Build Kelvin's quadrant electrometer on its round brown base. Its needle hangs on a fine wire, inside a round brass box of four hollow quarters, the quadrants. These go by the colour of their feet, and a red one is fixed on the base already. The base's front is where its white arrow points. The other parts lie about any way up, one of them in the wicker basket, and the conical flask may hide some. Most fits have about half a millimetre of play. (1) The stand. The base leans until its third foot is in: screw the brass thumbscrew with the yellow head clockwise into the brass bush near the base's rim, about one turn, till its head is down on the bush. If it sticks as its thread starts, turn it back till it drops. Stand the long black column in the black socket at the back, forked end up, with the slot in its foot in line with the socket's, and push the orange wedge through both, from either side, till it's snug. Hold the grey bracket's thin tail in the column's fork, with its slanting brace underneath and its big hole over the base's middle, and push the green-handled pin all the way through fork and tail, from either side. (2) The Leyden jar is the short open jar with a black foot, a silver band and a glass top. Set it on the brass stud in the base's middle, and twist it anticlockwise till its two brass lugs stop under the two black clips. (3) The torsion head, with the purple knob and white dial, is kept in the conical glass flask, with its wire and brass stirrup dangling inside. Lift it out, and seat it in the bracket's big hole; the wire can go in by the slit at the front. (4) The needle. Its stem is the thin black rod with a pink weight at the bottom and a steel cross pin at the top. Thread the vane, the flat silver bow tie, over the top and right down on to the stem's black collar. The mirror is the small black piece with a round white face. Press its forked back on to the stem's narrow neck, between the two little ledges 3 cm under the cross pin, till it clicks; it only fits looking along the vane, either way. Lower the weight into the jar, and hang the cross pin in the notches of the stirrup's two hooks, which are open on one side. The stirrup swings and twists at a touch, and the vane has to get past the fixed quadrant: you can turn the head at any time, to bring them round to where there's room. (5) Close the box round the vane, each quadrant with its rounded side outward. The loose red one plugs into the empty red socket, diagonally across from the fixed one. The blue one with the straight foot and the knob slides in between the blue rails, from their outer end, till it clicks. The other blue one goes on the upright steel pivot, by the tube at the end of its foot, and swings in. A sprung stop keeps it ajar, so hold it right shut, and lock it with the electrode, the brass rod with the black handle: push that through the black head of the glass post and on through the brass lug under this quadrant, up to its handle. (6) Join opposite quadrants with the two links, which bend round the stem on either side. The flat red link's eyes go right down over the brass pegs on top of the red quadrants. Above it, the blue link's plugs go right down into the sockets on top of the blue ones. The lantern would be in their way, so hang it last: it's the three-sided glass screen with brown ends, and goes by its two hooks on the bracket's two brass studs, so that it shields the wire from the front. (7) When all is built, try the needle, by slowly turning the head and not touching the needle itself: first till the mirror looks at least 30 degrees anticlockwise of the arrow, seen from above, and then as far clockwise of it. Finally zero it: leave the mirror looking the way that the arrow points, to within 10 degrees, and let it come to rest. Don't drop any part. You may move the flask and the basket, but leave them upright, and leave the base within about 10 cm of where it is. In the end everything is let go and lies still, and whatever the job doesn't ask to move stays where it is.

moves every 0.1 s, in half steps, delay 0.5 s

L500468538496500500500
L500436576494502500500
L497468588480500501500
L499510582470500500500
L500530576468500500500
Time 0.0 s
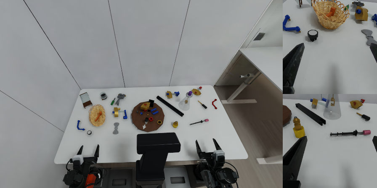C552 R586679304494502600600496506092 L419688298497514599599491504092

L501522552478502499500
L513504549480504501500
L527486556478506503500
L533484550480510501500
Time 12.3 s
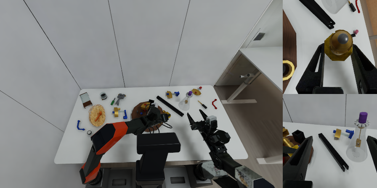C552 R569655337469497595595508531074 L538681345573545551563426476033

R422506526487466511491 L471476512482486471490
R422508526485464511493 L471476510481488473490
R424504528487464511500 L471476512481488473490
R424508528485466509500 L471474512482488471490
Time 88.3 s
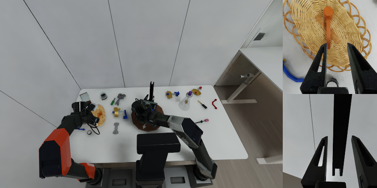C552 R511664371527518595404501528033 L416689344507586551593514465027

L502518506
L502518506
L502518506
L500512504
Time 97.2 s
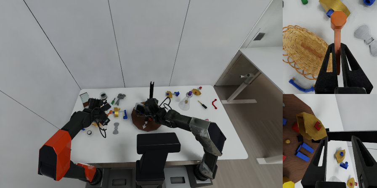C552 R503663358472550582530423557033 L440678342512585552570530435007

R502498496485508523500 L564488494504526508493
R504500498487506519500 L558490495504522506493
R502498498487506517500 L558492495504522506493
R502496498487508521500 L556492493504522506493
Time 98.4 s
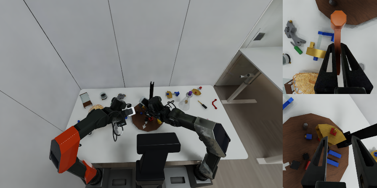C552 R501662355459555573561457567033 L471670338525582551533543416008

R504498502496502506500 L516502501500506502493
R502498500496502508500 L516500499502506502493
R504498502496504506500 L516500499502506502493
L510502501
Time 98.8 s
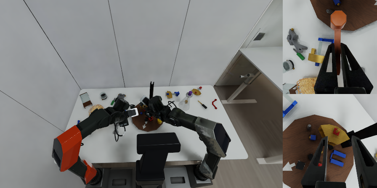C552 R501662354457555571564463567033 L476669337528581551527545415008

L504504502
L502506502
L502506500
L502506500
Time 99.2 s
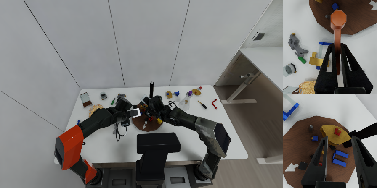C552 R501662354456556571566467567033 L479668337529581551523546414008

L500504500
hold
hold
R498502496491504514500
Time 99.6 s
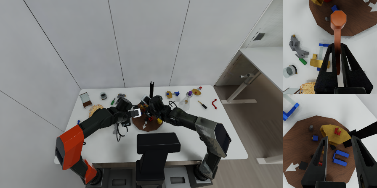C552 R501662354456556570567468567033 L480668337529581551522546414008

R496500492481508525500
R498498492478508527500
R498494494479510525500
R500494494479510525500
R498494494477510525500
R500496494477510525500
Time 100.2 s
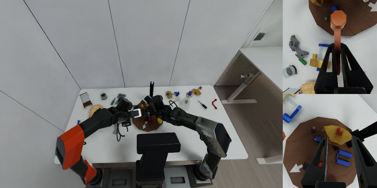C552 R501662354454556569571476567033 L480668337529581551522546414008

R498496494477510525500
R500498492477510525500
R500498492475510523500
R500498492475512523500
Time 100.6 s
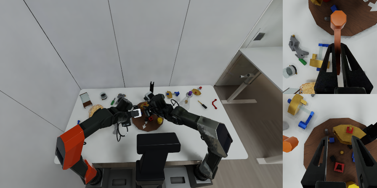C552 R500662353448558563577499564033 L480669337529581551522546414008

R500498494475512521500
R498498494473510521500
R498498494473510521500
R498498494473510521500
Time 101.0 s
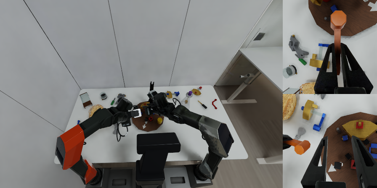C552 R500661351441558556579528555033 L480669337529581551522546414008

R500500494473510521500
R500502494473512519500
R498504494471512516500
R498502492471510516500
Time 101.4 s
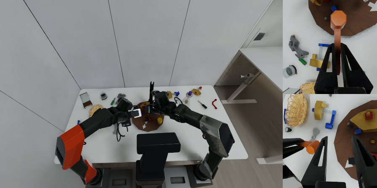C552 R499661349436559549577548543033 L480669337529581551522546414008

R498502494471510516500
R498502494469510516500
R498502494469510516500
R498502496469510514500
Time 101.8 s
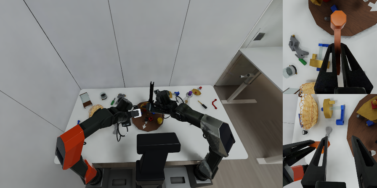C552 R499661348430558542570568522033 L480669337529581551522546414008

R498504496469510514500
R498504496469510514500
R498504494469510512500
R496506494467510512500
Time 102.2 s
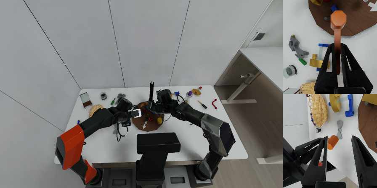C552 R498661346425557534561579501033 L480669337529581551522546414008

R496506494467510512500
R498506496467510510500
R498506494467508510500
R496506496467508510500
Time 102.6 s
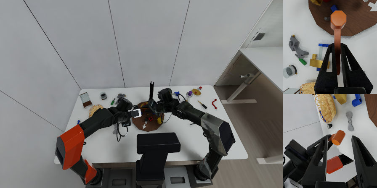C552 R498661345421555527551583478033 L480669337529581551522546414008

R496504496465510510500
R496506496465508508500
R498508494465508508500
R498508496465508508500
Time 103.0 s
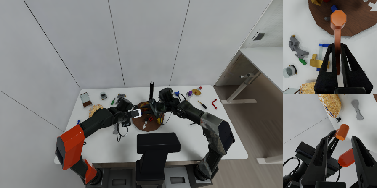C552 R497661343417553519541579455033 L480669337529581551522546414008

R498506494465508508500
R496506494466508506500
R496508494466508506500
R498508498480504503500
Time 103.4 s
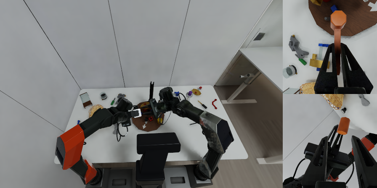C552 R497661341414550511531568434033 L480669337529581551522546414008

R500508502
R500506502
R500504500
hold
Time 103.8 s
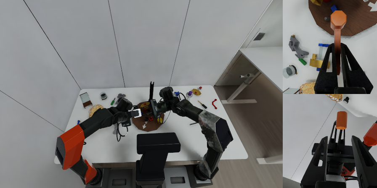C552 R496661339412547504523550417033 L480669337529581551522546414008

hold
R482512499
R468518496
R470520494
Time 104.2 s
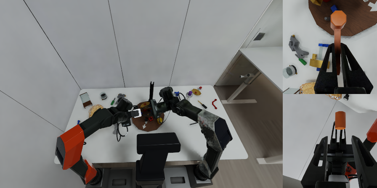C552 R496662339411546502522546414033 L480669337529581551522546414008

R474520493
R476518495
R476516493500502500500
R482512493
R484508493
R484506497
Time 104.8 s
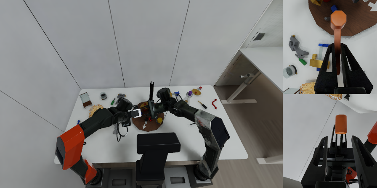C552 R492664339411546502521546414033 L480669337529581551522546414008

R486506499
R484504499
R482506499
R484506497
